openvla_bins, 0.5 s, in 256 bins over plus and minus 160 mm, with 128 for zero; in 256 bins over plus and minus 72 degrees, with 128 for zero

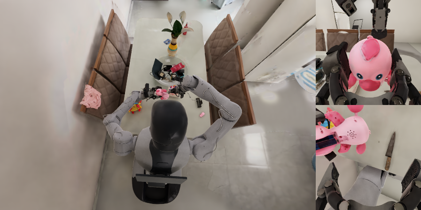R 141 -91 1115, -40 27 88, 92 19 36, 119. L 28 -111 1123, 95 -15 -26, 5 94 -34, 69. Camera 1272, 2 -34 -94

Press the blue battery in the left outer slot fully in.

146 124 111 128 128 128 255 99 140 184 121 76 129 59
